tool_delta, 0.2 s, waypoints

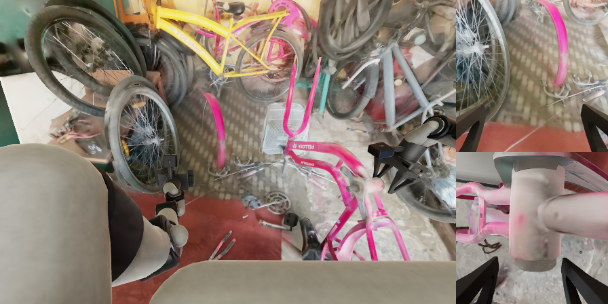R 438 527 376, -33 89 -33, -17 29 94, 56. L -198 679 556, 0 34 94, 100 0 -1, 90. Base. Camera 1116, -1 72 69, 100 1 0

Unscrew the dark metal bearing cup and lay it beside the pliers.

R500501500500500500499 L500500500500500500499 B500500500
